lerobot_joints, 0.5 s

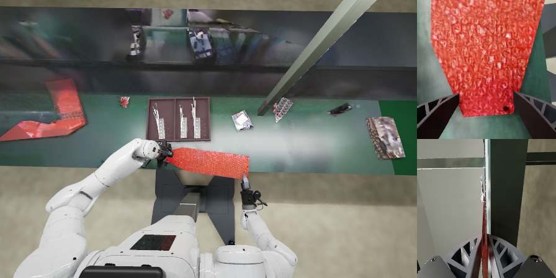R joints -112 -50 40 -52 144 -4 81, 214 -332 4, 99 13 0, 0 1 -100, 5. L joints 64 -51 -33 -96 24 34 -69, 323 112 14, -3 -21 -98, -99 13 1, 75. Camera 237 -129 938, 21 1 -98, 2 -100 0
{"right_j1.pos": -112.3, "right_j2.pos": -49.6, "right_j3.pos": 39.8, "right_j4.pos": -51.7, "right_j5.pos": 144.0, "right_j6.pos": -3.7, "right_j7.pos": 81.0, "right_grip.pos": 5, "left_j1.pos": 63.8, "left_j2.pos": -50.8, "left_j3.pos": -33.4, "left_j4.pos": -95.8, "left_j5.pos": 24.4, "left_j6.pos": 34.4, "left_j7.pos": -69.1, "left_grip.pos": 83}

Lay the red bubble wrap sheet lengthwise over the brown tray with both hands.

{"right_j1.pos": -119.6, "right_j2.pos": -40.5, "right_j3.pos": 42.2, "right_j4.pos": -69.2, "right_j5.pos": 146.8, "right_j6.pos": -10.5, "right_j7.pos": 77.9, "right_grip.pos": 0, "left_j1.pos": 61.3, "left_j2.pos": -48.6, "left_j3.pos": -34.0, "left_j4.pos": -102.3, "left_j5.pos": 24.0, "left_j6.pos": 38.9, "left_j7.pos": -73.9, "left_grip.pos": 38}
